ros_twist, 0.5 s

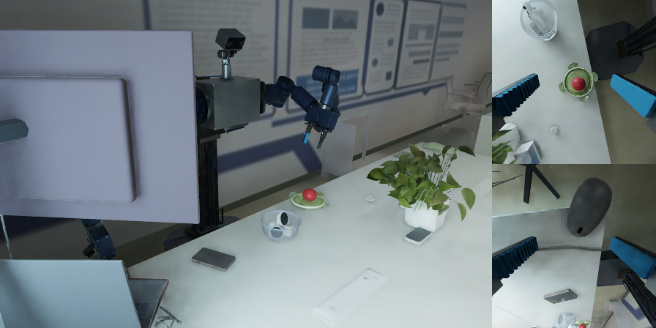R 390 -781 83, 0 17 -98, -99 15 2, 92. L 464 164 306, -9 -34 -94, -96 26 -1, 92. Base. Camera 1389 -1150 783, -67 65 -34, 70 72 0

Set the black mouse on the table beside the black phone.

right_twist: {linear: {x: -0.044, y: -0.068, z: 0.011}, angular: {x: 0.00, y: -0.03, z: -0.04}}
right_gripper: {position: 0.092}
left_twist: {linear: {x: 0.000, y: 0.000, z: 0.000}, angular: {x: 0.00, y: 0.00, z: 0.00}}
left_gripper: {position: 0.092}
cmd_vel: {linear: {x: 0.000, y: 0.000}, angular: {z: -0.003}}
